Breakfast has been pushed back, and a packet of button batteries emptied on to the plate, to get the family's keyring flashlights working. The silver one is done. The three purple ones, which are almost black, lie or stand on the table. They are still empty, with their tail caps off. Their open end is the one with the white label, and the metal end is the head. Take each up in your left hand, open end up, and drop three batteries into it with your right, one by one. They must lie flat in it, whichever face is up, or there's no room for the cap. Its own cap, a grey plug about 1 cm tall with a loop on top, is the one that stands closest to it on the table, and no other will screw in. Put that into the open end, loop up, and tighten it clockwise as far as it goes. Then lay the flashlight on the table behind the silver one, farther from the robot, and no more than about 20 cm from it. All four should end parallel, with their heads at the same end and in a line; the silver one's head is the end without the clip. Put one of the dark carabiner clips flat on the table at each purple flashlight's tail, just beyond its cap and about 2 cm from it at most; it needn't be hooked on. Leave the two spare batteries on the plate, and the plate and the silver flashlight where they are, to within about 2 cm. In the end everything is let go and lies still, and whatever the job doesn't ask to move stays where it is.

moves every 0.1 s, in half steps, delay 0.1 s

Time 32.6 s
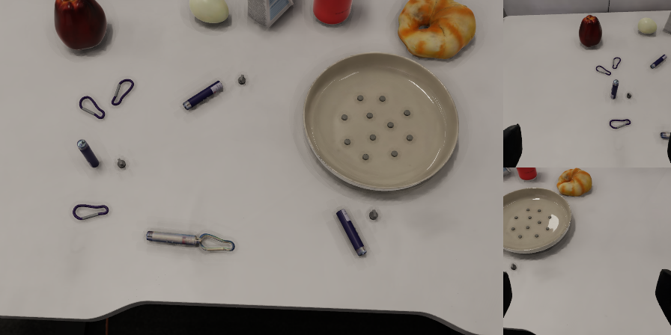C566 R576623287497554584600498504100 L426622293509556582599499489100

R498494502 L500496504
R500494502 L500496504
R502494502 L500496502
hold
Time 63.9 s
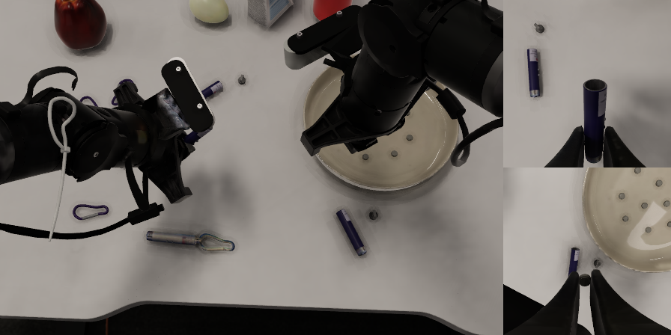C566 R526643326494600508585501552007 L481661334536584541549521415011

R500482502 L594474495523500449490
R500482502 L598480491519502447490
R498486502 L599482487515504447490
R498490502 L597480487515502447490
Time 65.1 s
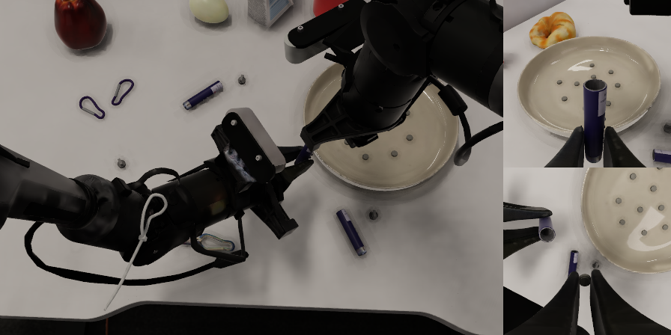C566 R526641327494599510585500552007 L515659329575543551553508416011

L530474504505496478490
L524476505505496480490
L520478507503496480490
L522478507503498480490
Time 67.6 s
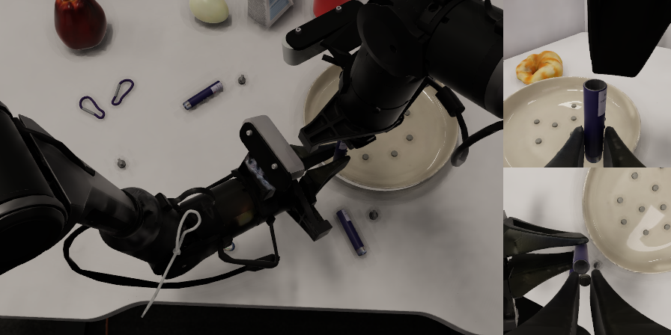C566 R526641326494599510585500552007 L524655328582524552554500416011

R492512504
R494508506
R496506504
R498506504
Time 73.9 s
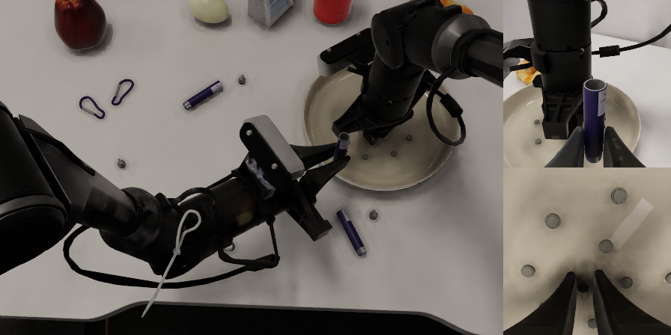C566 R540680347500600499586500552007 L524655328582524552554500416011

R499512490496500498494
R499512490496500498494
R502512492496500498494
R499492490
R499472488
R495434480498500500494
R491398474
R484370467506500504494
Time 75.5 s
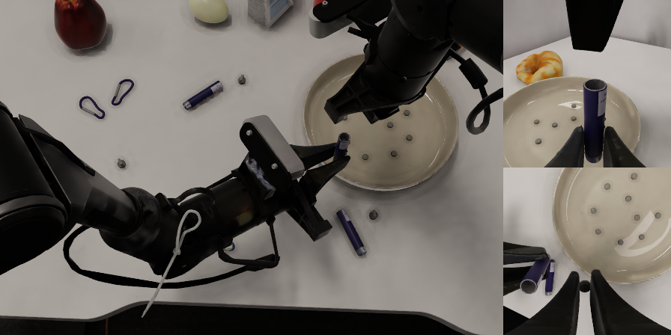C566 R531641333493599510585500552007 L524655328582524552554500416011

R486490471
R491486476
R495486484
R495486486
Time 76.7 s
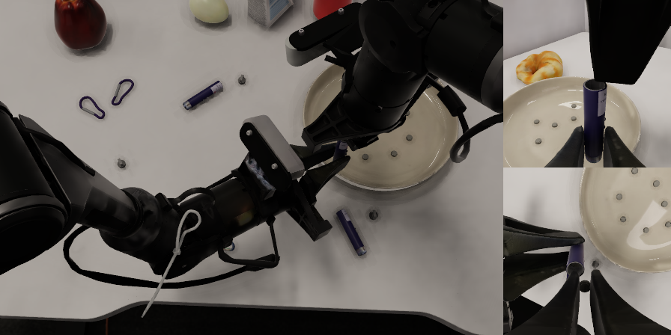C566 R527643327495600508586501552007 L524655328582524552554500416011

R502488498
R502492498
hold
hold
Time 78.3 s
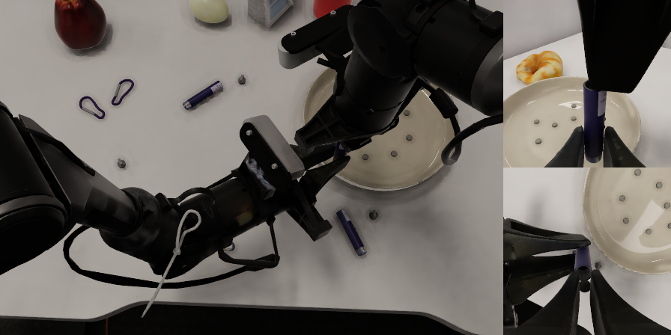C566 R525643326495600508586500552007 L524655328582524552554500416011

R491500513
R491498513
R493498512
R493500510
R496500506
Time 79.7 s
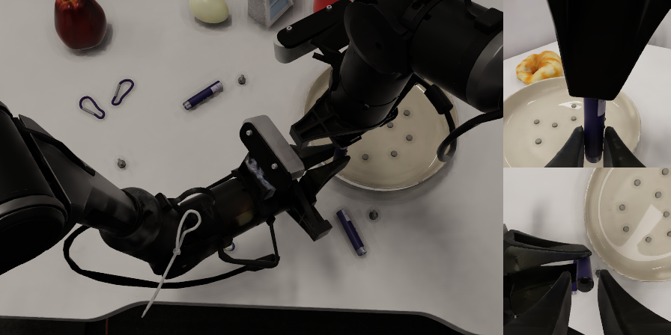C566 R524643328494599510586500552018 L524655328582524552554500416011

R506486506
R513470513
R520484537
R529506555494498498500
R532524564492498496500
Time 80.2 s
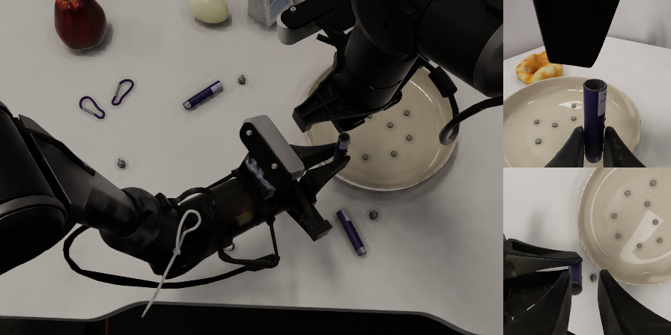C566 R526640334494599512586499552018 L524655328582524552554500416011

R525552547490498495500
R516570529488498495500
R511584515486498493500
R505558512490498497500
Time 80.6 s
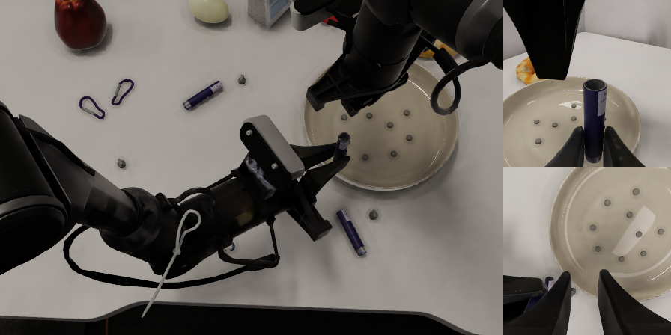C566 R529651340498600505585500552018 L524655328582524552554500416011

R503558512494500498506
R503562514494500498506
R503568516494500498500
R503556510494500498500
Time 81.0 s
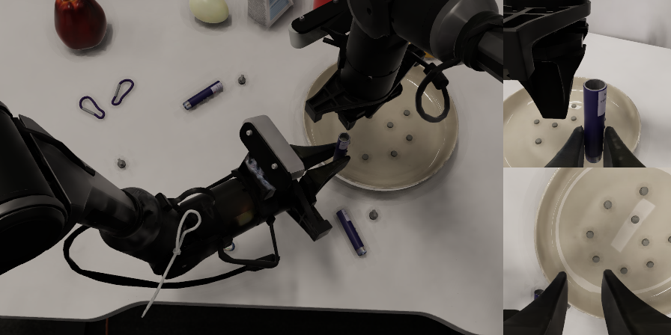C566 R530660342500600501585500552023 L524655328582524552554500416011

R502546508
R500538508498498500500
R500536508
R502534504
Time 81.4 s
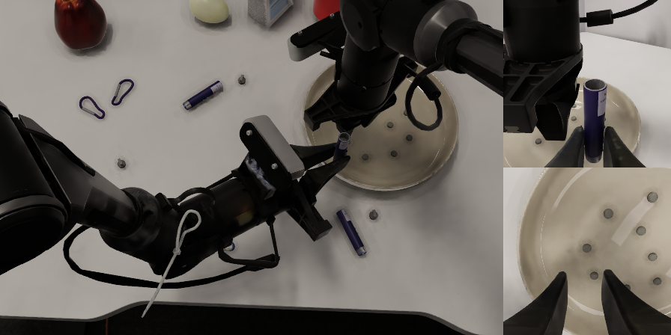C566 R530668343501600499585500552023 L524655328582524552554500416011

R502526504498500500500
R502520504
R502518502
R502518502
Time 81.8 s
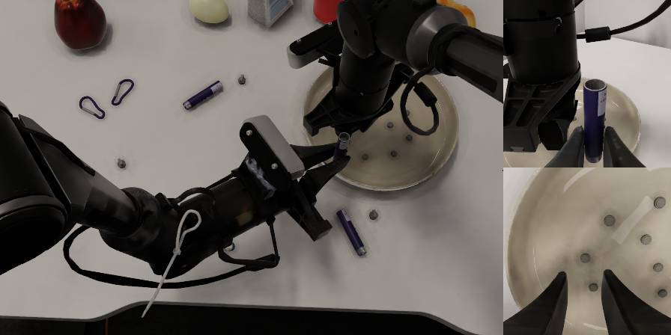C566 R530672344501600498585500552023 L524655328582524552554500416011

R502518504
R502518502
R502514500
R502508498
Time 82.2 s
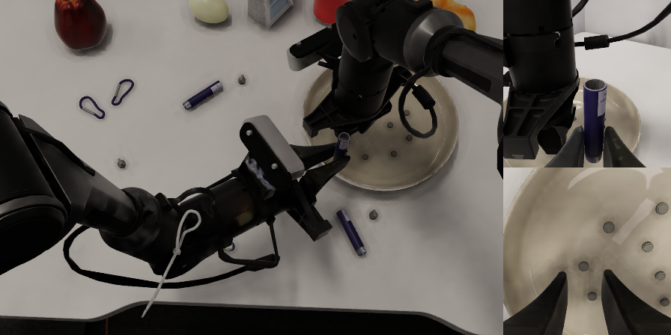C566 R530674345501600499585500552023 L524655328582524552554500416011

R504506498
R504506496
R504506496
R504506496
R502504496
R502504496
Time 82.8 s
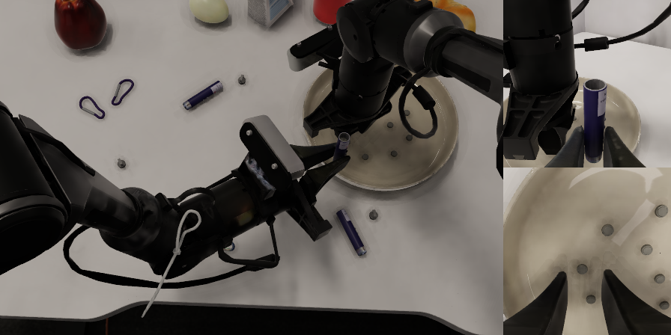C566 R531674345501600499585500552023 L524655328582524552554500416011

R500502496
hold
hold
hold
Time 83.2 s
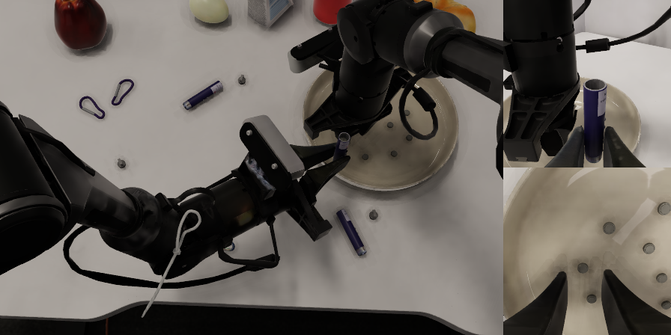C566 R531675344501600498585500552023 L524655328582524552554500416011

hold
R501502514
R500504528
R498504542
R497502550
R498500540
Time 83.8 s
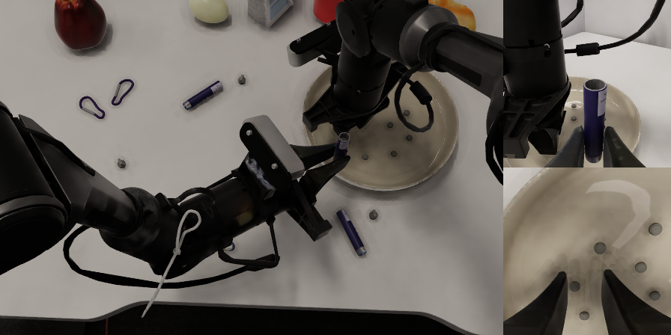C566 R530677350500600499585500552023 L524655328582524552554500416011

R500498530
R499496516
R500492508
R500506502
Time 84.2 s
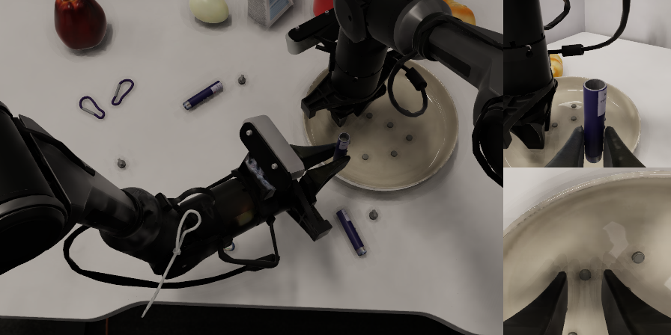C566 R530678353500600499585500552023 L524655328582524552554500416011

R500520502
R500526502
R500526500
R500516502
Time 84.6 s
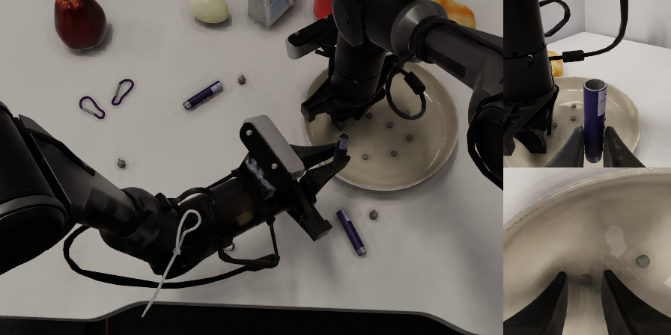C566 R530680353501600497585501552023 L524655328582524552554500416011

R500514502
R500514502500500500477
R500514502500500500477
R502514500500500498489
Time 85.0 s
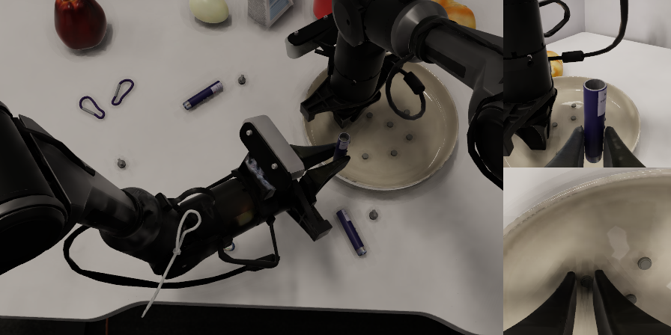C566 R530680353500600498585501552007 L524655328582524552554500416011

R502514500500500498494
R502514498498500498494
R502512500500500498494
R502492496
R502472494
R501436482
R500398470
R500370456504500502494
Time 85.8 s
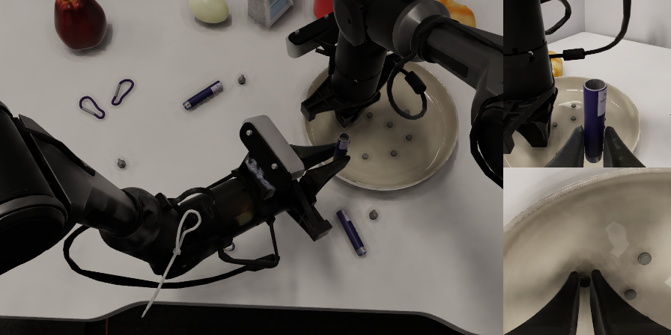C566 R530675352500600498585501552007 L524655328582524552554500416011

R497362444508502504494
R496366434510502505494
R496370430510502505494
R494376428512500505494
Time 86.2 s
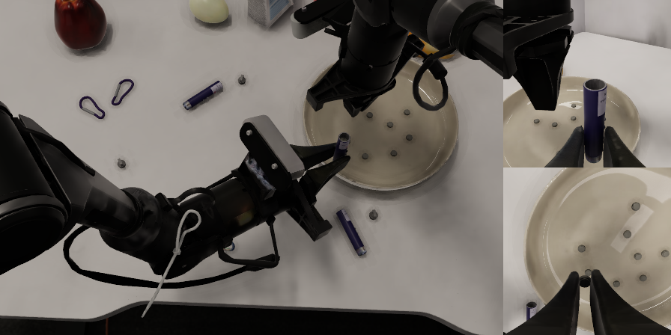C566 R530657345497600503585501552007 L524655328582524552554500416011

R494384426512500507494
R492422434508500506494
R495456446
R496478456
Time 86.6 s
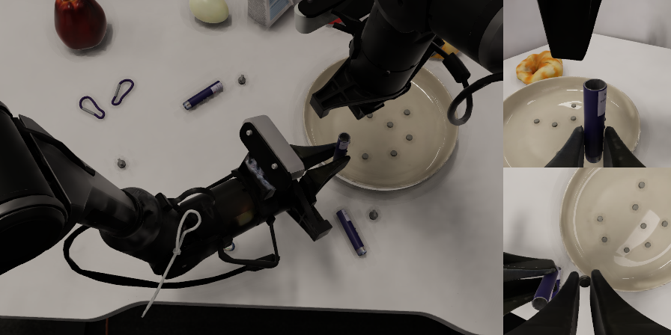C566 R528642334493599509585501553007 L524655328582524552554500416011

R496486464
R496484470504502500494
R497482480
R495484486
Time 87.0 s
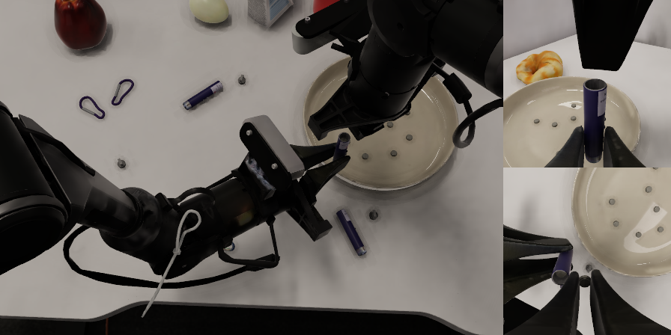C566 R528643329494600507585501552007 L524655328582524552554500416011

R495486488
R495488486
R495488486
R496484492
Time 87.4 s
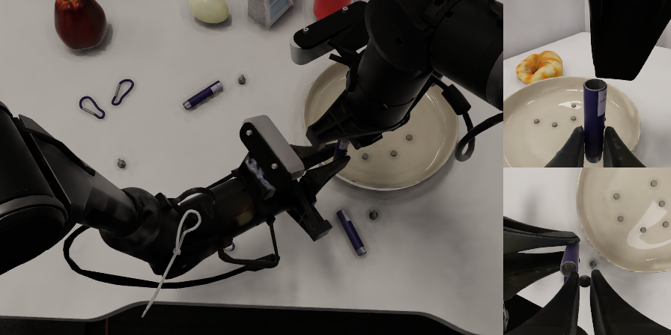C566 R527643327494600507585501552007 L524655328582524552554500416011

R498482496
R498482500
R498482500
R498482500
R498482500
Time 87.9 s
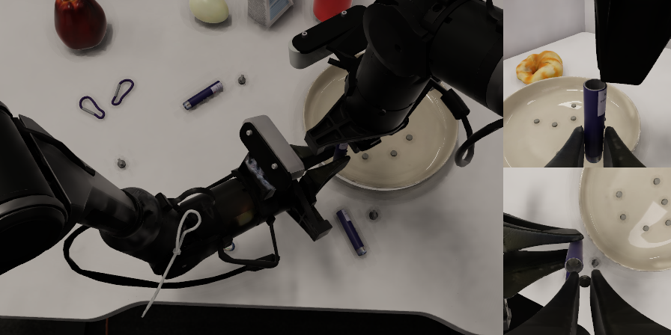C566 R527643326494600508585501552007 L524655328582524552554500416011

R500486500
R500490500
R500496500
hold
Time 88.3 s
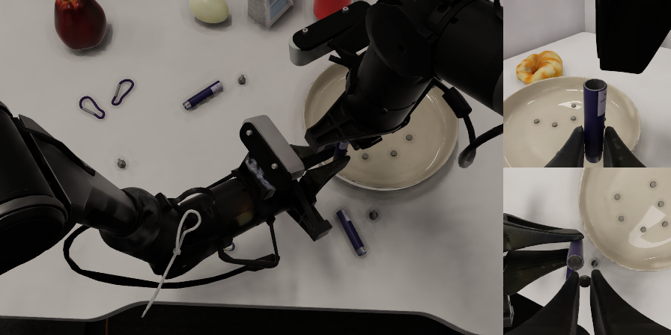C566 R527641326494599510586500552007 L524655328582524552554500416011

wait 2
R496502502
R492506504
R488508507
R484512509
R483514511
R486512509
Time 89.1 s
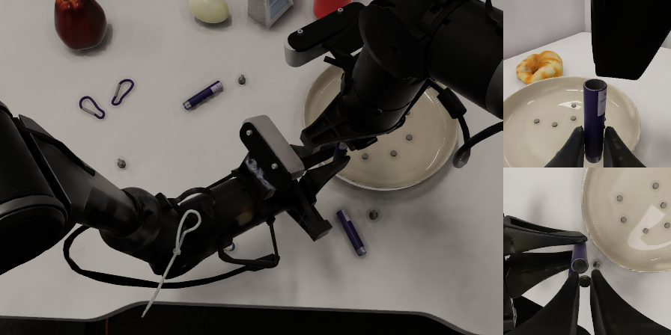C566 R526642326494599509586500552007 L524655328582524552554500416011

R490508509
R494504508
R494504508
R494504506
R494504506
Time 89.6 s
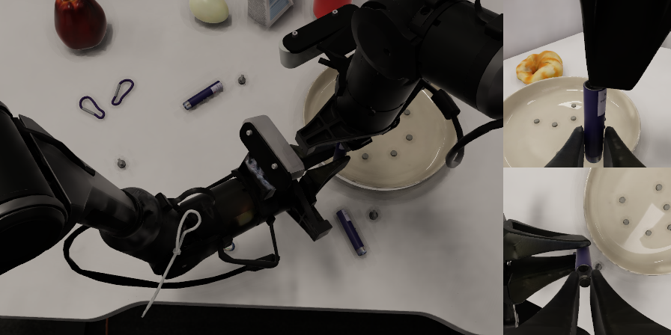C566 R525643327494599509586500552007 L524655328582524552554500416011

R496502506
R498502504
hold
hold
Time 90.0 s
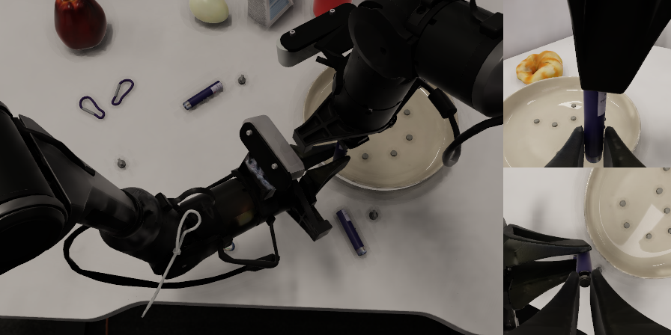C566 R524643327494599510586500552007 L524655328582524552554500416011

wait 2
R500500500498498500514
R500500500498498500512
R500500500500500500509
hold
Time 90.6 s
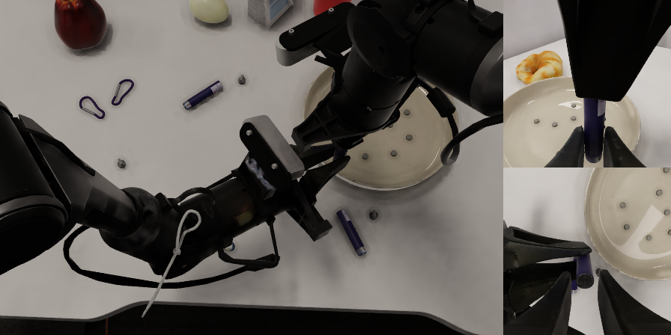C566 R524643328494599510585500552018 L524655328582524552554500416011

hold
hold
R502484508
R501468520
R474476529
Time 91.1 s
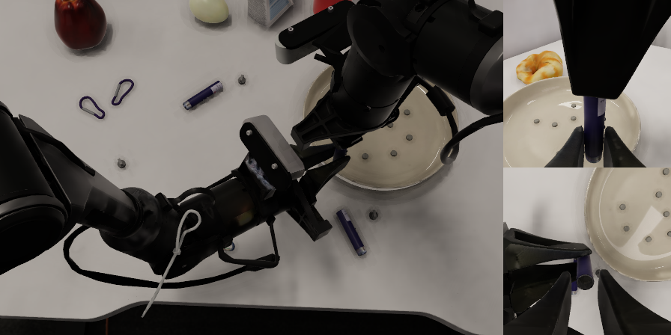C566 R523641330493599512585500552018 L524655328582524552554500416011

R452496531
R439512527494498498500
R431526516494498500500
R426530510
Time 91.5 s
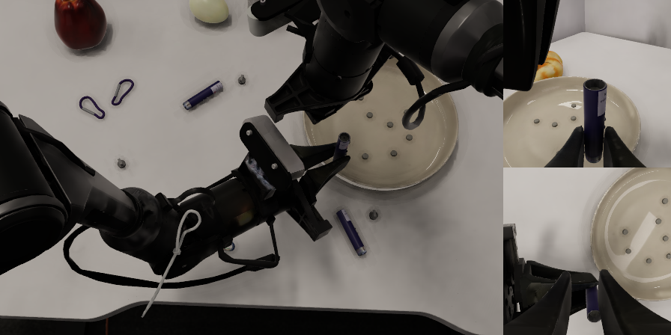C566 R515642336492599511585500553018 L524655328582524552554500416011

R448522499
R472512496
R492502494
R498498494
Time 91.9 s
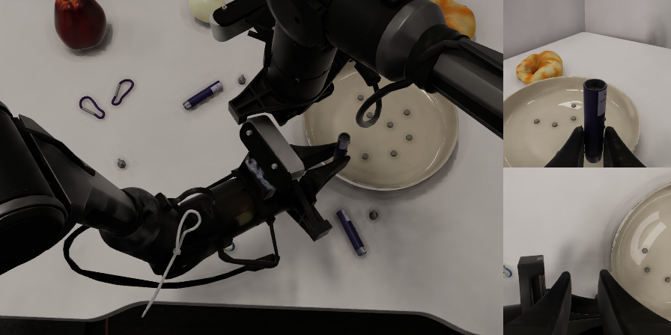C566 R508645336492599510584501554018 L524655328582524552554500416011

R500498494
R500500494
R500500494
R498500496
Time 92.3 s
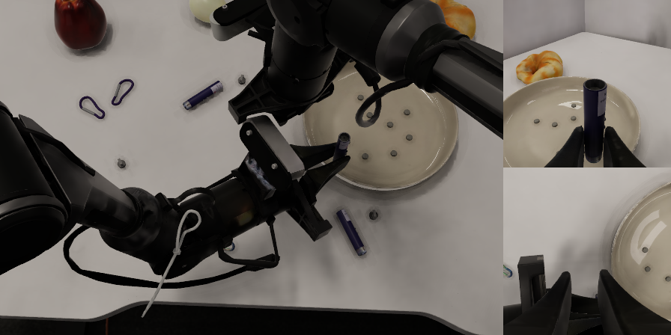C566 R508645336493599510585501553018 L524655328582524552554500416011

hold
hold
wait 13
R487496521504500504500 L494510504509498512490
R476494539508500508500 L490522509517498523490
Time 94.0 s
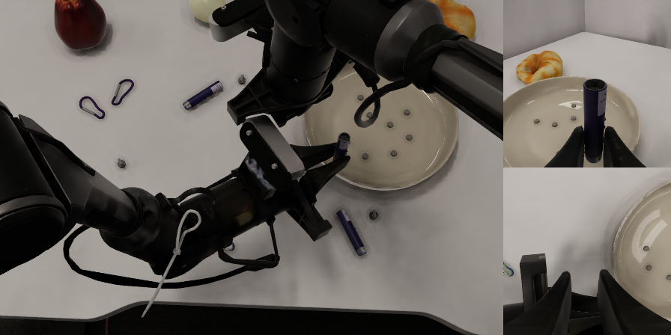C566 R508645336492599510585501553018 L524655328582524552554500416011

R457496554511500509500 L489526511519498527490
R445498559513500511500 L490526509515500525490
R439500559513500511500 L492522506513500521490
R430508536509500510500 L496516504509500514490
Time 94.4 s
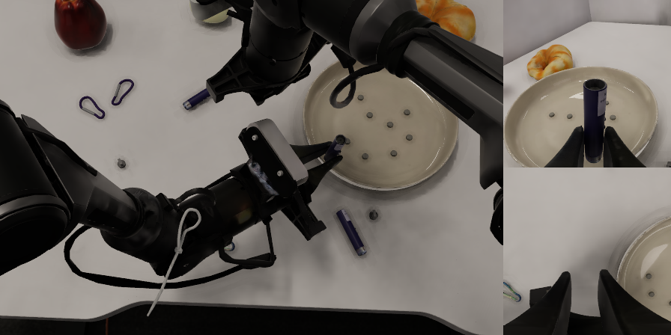C566 R500645345487598515585503553018 L522659330578529555553516417011

R421516514505500510500 L498510502504500508490
R414522497503500510500 L502506500
R442516493502500506500
R441516491502502506500
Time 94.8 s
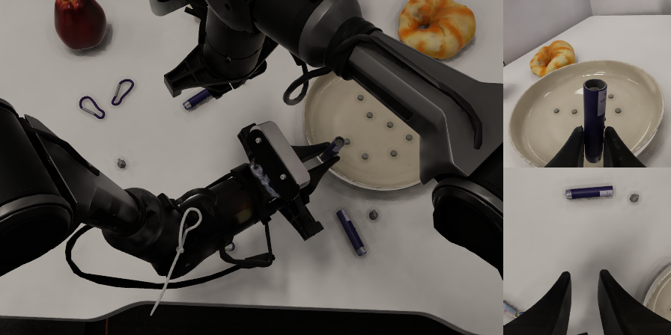C566 R487649346483597517584505554018 L522660331577530556553519417011

R435518490502502508500
R421522486503504510500
R441516489502502508500
R439516491503502510500
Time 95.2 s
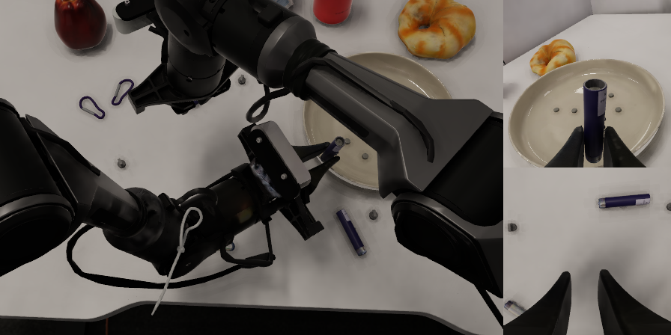C566 R477653343481597516585508552018 L522660331577531556553519417011

R431518492503502512500
R419522488505504514500
R439516489503504510500
R443528489502502508500
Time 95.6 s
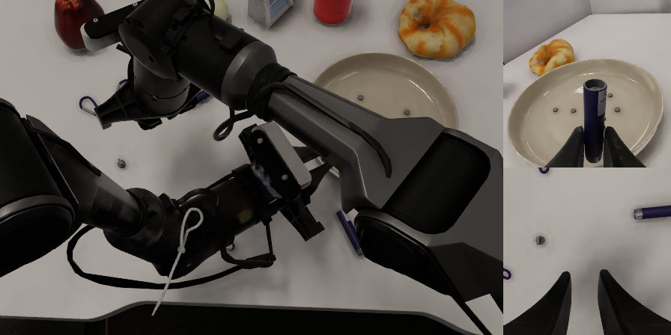C566 R467657340477596517585511551018 L522660330577531556553519417011

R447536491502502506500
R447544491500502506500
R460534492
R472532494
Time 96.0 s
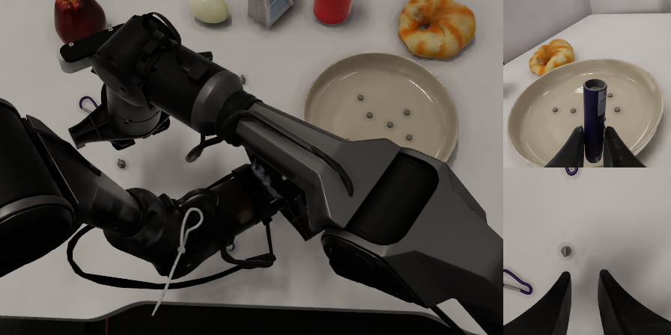C566 R459664338476596516585513551018 L522660330577531556553519417011

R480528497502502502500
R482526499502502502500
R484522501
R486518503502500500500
